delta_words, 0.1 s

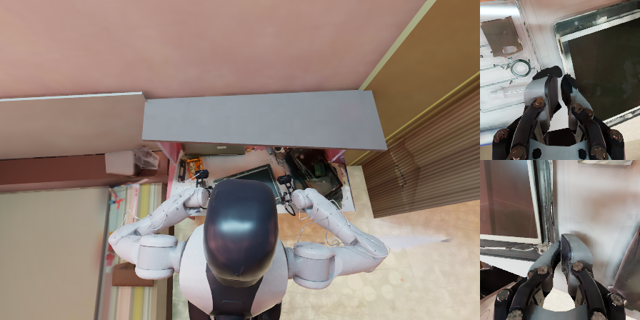R 247 1332 242, -24 95 21, 94 18 29, 0. L -145 1299 270, 22 92 33, 97 -25 6, 0. Camera 1342, 0 95 33, 100 0 0

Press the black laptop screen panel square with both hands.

R right 0 L right 4 up 1 near 4 ccw 3 tipright 2
